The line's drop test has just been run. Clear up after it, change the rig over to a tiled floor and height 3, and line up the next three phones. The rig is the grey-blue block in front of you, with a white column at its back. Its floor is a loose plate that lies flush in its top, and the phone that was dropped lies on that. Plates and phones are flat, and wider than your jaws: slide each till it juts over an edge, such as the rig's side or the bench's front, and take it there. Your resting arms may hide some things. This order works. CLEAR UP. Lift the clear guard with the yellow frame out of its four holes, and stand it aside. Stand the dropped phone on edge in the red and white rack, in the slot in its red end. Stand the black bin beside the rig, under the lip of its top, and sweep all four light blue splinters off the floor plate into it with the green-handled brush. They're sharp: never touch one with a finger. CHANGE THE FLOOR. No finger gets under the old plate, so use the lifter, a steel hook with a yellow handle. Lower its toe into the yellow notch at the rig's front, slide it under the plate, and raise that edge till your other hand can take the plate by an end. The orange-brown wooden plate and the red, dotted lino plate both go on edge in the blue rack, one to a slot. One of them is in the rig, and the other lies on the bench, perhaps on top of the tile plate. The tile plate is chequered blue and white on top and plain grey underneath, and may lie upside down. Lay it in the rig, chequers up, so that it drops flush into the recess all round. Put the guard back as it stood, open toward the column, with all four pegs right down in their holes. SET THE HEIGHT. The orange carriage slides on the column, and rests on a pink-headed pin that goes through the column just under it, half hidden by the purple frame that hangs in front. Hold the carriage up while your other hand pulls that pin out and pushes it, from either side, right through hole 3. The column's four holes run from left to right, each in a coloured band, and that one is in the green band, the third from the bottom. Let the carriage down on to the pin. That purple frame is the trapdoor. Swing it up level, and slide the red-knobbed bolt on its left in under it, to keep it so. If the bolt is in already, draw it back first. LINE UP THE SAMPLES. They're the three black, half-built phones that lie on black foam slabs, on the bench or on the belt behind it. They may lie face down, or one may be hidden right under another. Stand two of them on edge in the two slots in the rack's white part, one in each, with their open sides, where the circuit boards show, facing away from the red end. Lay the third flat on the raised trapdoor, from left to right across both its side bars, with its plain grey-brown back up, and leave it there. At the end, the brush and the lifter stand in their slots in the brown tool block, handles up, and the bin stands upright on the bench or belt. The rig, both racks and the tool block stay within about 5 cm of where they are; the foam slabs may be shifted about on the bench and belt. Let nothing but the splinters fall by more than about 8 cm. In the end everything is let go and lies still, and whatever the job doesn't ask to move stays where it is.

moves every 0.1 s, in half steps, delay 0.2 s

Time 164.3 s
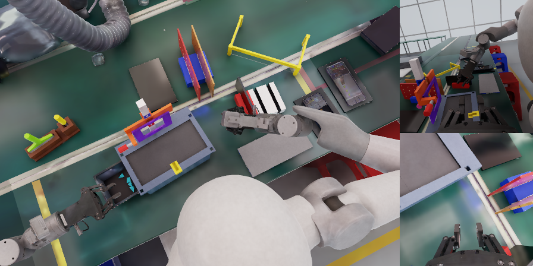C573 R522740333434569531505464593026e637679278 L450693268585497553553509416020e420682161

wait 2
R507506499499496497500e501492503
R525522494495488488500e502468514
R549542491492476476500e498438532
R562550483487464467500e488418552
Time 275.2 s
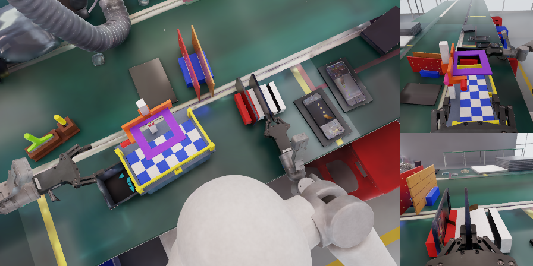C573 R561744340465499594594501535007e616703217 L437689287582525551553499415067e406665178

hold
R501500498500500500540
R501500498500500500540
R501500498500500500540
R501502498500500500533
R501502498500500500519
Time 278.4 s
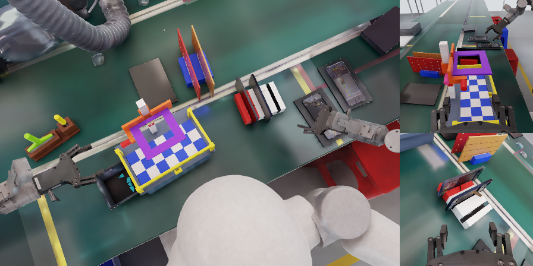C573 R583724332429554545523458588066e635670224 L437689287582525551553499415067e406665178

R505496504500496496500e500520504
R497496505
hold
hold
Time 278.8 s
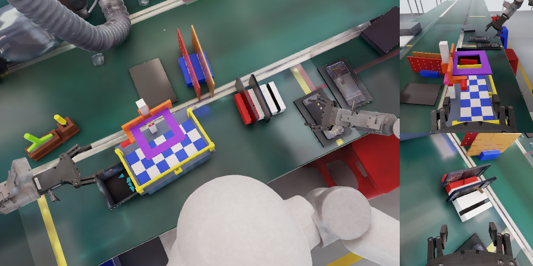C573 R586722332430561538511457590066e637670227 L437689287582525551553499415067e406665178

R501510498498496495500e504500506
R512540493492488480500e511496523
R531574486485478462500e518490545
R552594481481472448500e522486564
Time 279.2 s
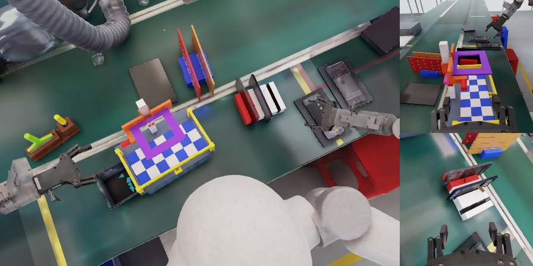C573 R587724332432564536508458590066e638670229 L437689287582525551553499415067e406665178

R574600480476468439500e521484575
R591592487476468435500e520484583
R601572498481470435500e514484585
R595550506484474441500e508486575
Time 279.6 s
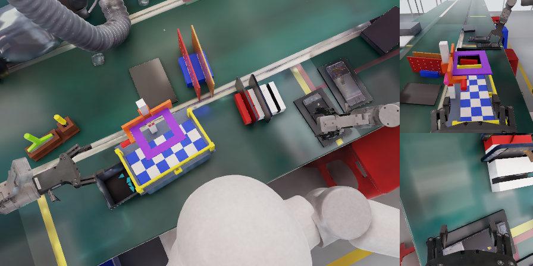C573 R600743328458590513475474593066e641668241 L437689287582525551553499415067e406665178

R577528511487480454500e503490562
R547514509492488471500e502494541
R518506504496496489500e500496518
R503502499
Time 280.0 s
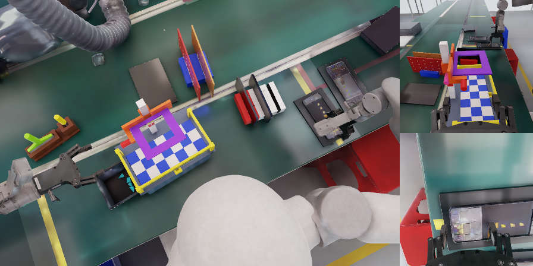C573 R618752330494600500454497589066e643666254 L437689287582525551553499415067e406665178

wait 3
R499504497
R499508497
R498508499
R500508500e497526496
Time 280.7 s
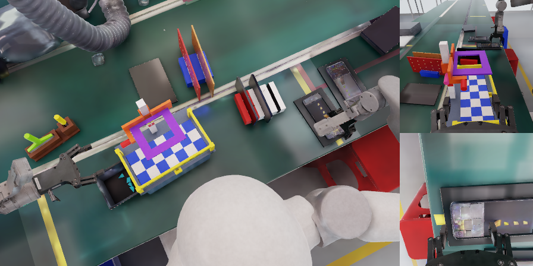C573 R619753330497600499453500588066e643666256 L437689287582525551553499415067e406665178

R500508500e498528495
R496504505
R498506504
R502508501
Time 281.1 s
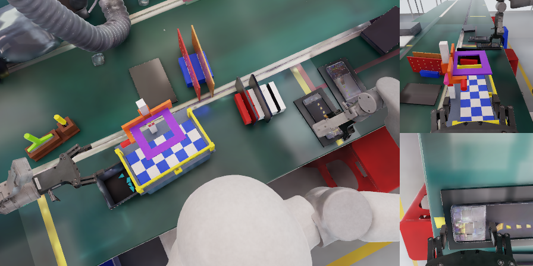C573 R619754329497600498453500588066e643668256 L437689287582525551553499415067e406665178

R502508501
R499508502
R499508502
R499508502
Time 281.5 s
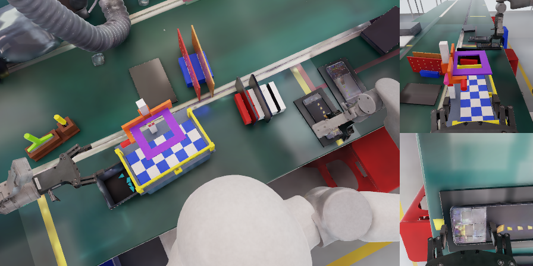C573 R619756329497600498454500589066e643669256 L437689287582525551553499415067e406665178

R502508501
R502508501e498512499
R500508500e498512499
R496506503
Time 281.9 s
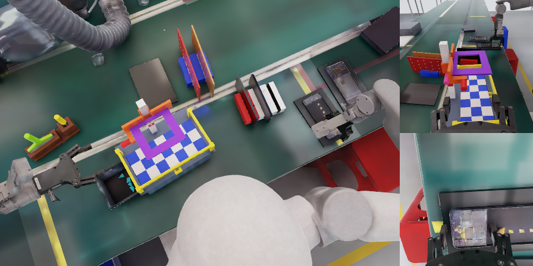C573 R619757329497600498453500588066e643669256 L437689287582525551553499415067e406665178

R500500500
R500500500
R500498500
R500498500
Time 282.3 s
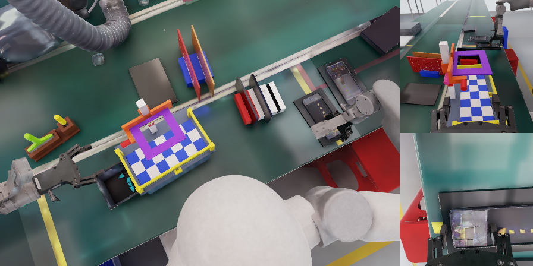C573 R619758329497600498453500588066e643670256 L437689287582525551553499415067e406665178

R498496499
R499496497
hold
R500498500500500500460
R499498502500500500460
R500498500500500500460
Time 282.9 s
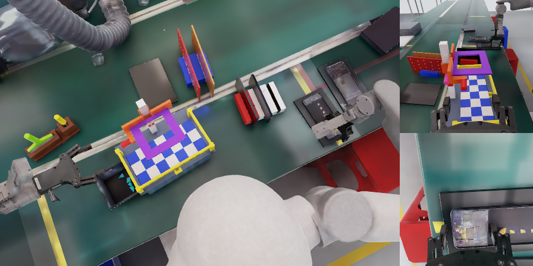C573 R619757329497600498453500589061e643670256 L437689287582525551553499415067e406665178

R500498500500500500460
R500498500500500500460
R499500502500500500460
R500494500
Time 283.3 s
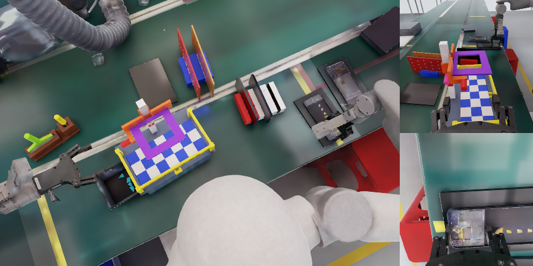C573 R619757329497600498453500589051e643670256 L437689287582525551553499415067e406665178

R501490498
R503488488500502500490
R508488479500504500490
R507492481
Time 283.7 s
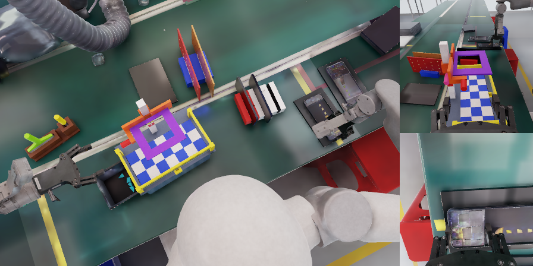C573 R619756329497600498454500589051e643670255 L437689287582525551553499415067e406665178

R509496482500504500490
R511498478500506500490
R512500475
R511500477501504498490
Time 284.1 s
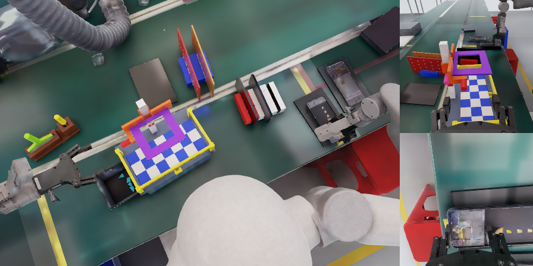C573 R620754325496600498456500590051e642671250 L437689287582525551553499415067e406665178

R511500478501504498490
R509500482500504500490
R508500484
R507500486500504500490
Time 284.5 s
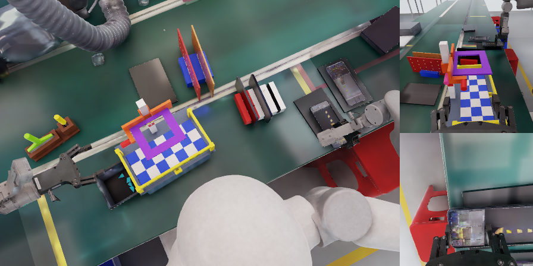C573 R622754321497600499459500591051e642671245 L437689287582525551553499415067e406665178

R507500486
R507500490
R507502490498502499490
R504502491
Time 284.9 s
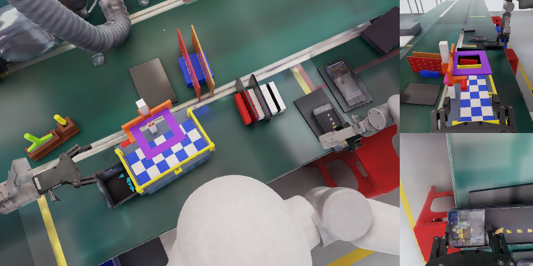C573 R623754318496600499461500592051e641671242 L437689287582525551553499415067e406665178

R505502489
R505504489501502498490
R506504492
R504504491
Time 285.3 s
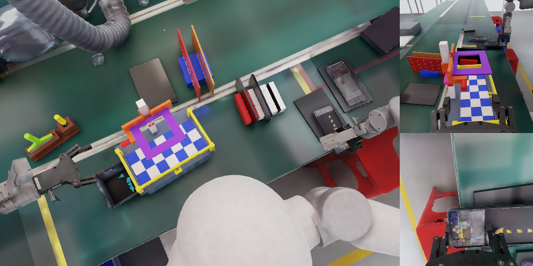C573 R624755316496600498462500592051e641671240 L437689287582525551553499415067e406665178

R505504489500502500490
R505504489
R504504491
R504506493498502499490
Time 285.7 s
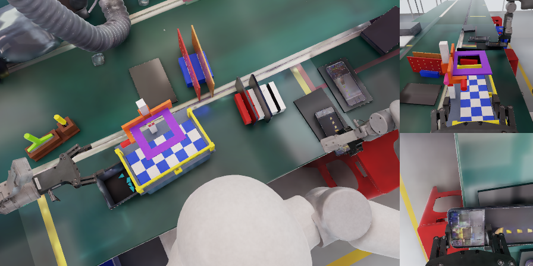C573 R625755315497600499463500593051e641671238 L437689287582525551553499415067e406665178

R503508495
R502508496
R504506497
R503504499
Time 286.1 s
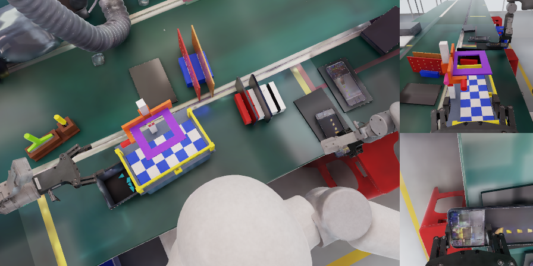C573 R625756314497600499464500593051e640671238 L437689287582525551553499415067e406665178

hold
hold
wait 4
R501500498500500500514
R501500498500500500512
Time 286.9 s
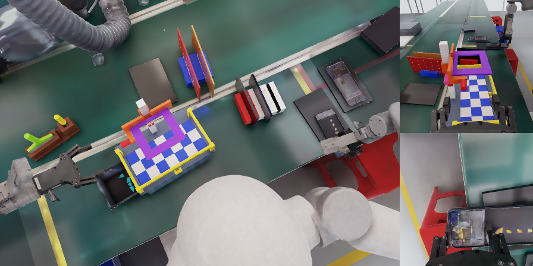C573 R625757314497600499464500593051e640671238 L437689287582525551553499415067e406665178

R500500500500500500510
hold
hold
hold
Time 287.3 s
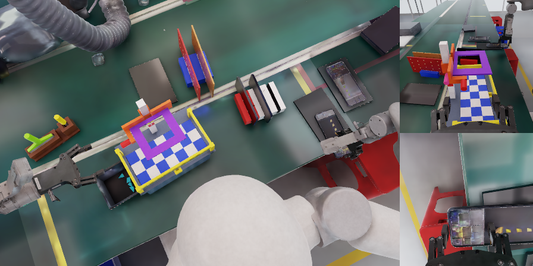C573 R625757314497600498464500593062e640671238 L437689287582525551553499415067e406665178

hold
R500478500
R500456500
R511454486518502500500
R524462469532506498500
R526466455538510501500
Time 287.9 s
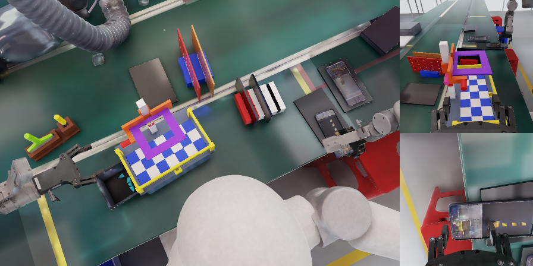C573 R625751314497600501464498593062e639670234 L437689287582525551553499415067e406665178

R525466457538508501500
R526466455538510501500e392544379
R525466457538510501500e378560394
R512478479523508502500
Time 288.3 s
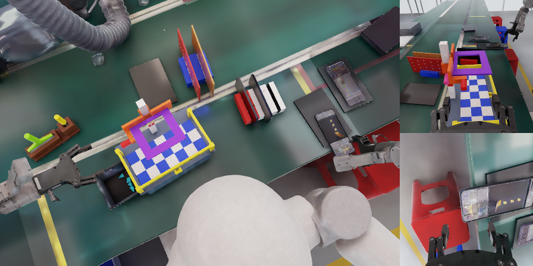C573 R631744306498596527468474591062e626671210 L437689287582525551553499415067e406665178

R503492495508504502500
R498498504
hold
hold
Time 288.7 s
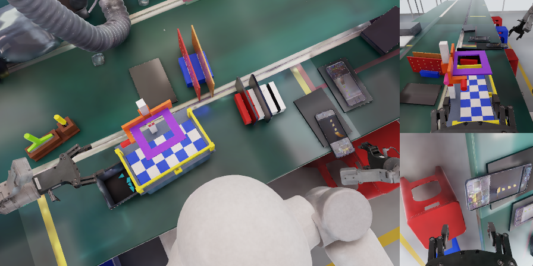C573 R634741302499592539472462588062e613678198 L437689287582525551553499415067e406665178

R498500504e502502501
R501502507504500502500e502502501
R505504513506502501500e502502501
R509508518508502502500e501504503
R511508523512504503500e501506503
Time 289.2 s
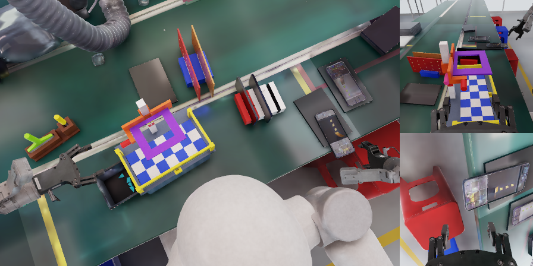C573 R634741303498591541472460587062e613678198 L437689287582525551553499415067e406665178

R514510527515504505500e501508503
R517514528518504504500e501508503
R519516529518504504500e503508504
R518516531520502505500e504510506
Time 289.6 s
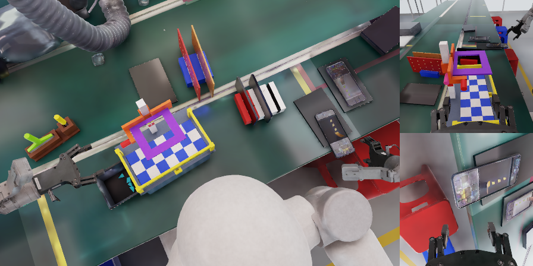C573 R637742308498586550475451583062e613679199 L437689287582525551553499415067e406665178

R520518532522502506500e504512506
R521520530522504506500e504512506
R519520529522502504500e504512506
R518520527522502504500e504512506
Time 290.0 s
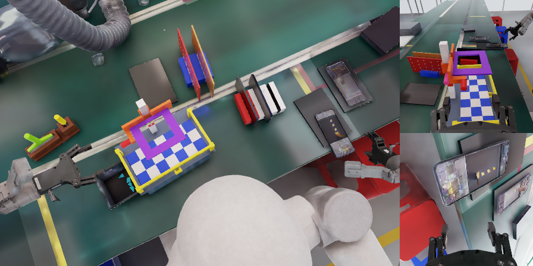C573 R641745315496577563478438575062e613681200 L437689287582525551553499415067e406665178

R515522523524500505500e502514505
R514522518524500505500e501514507
R509522513524500505500e501514507
R505522509524498505500e503512508
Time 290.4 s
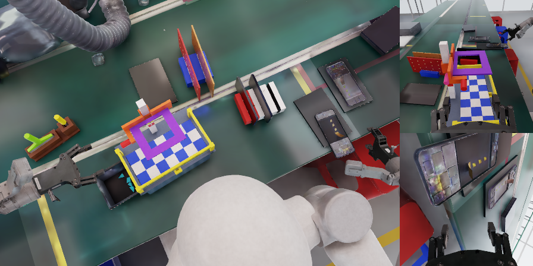C573 R645748320495565576481425563062e614683201 L437689287582525551553499415067e406665178

R500524504522496504500e503514508
R496524498522494504500e503514508
R489522495522494506500e503514508
R486524489521492508500e503514508
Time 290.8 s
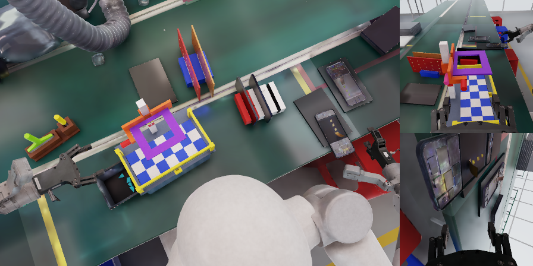C573 R646752322492549587481414547062e614686202 L437689287582525551553499415067e406665178

R478520485521492508500e503514508
R477520480519492507500e501512507
R474518476519490507500e501512507
R473516473518490509500e503514508
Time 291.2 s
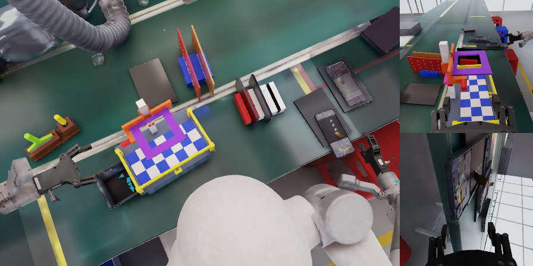C573 R642755320485534593483407532062e614689204 L437689287582525551553499415067e406665178

R469514472515490510500e501512507
R468510469515490510500e501510507
R469508467514490511500e501510507
R469508467513490511500e501510507
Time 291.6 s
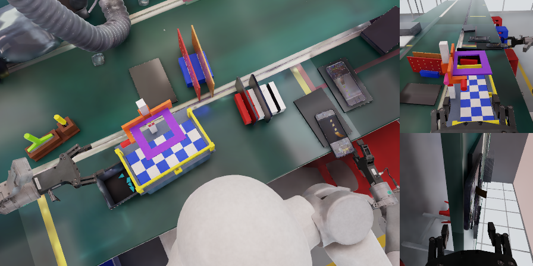C573 R637757314476520595487402518062e614691205 L437689287582525551553499415067e406665178

R471506468511490510500e501510507
R473504469511492510500e502508505
R476502471509494509500e502506505
R479502474507494508500e500506504
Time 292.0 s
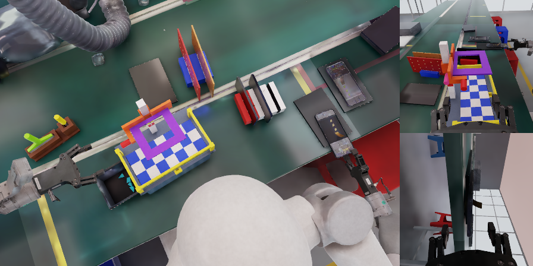C573 R631757307468509594493400507062e614693206 L437689287582525551553499415067e406665178

R484500479505494507500e502506505
R488500483504494506500e502506505
R491500487505496504500e500504504
R495502493e501504503
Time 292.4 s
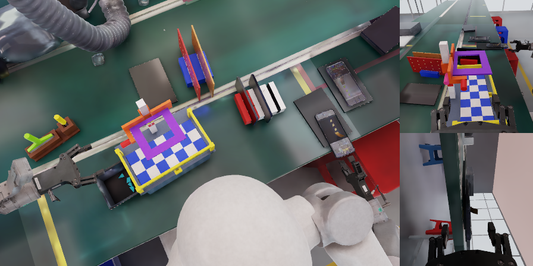C573 R627757302464502593499400502062e614694207 L437689287582525551553499415067e406665178

R496502498e502502501
hold
hold
hold
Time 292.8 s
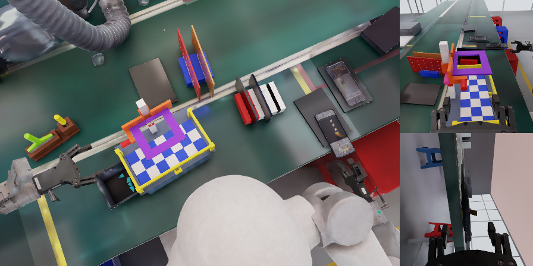C573 R626757301463500593500400500062e614694207 L437689287582525551553499415067e406665178

hold
R491500522e501504503
R476500559e496514507
R469494567e496518509
R482490538e497510505
R497496510
hold
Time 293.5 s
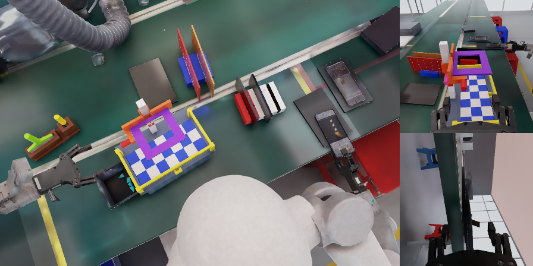C573 R622757309463500593500400500062e614696208 L437689287582525551553499415067e406665178

hold
hold
R502498501500500500460
R502498501500500500460
R500500500500500500460
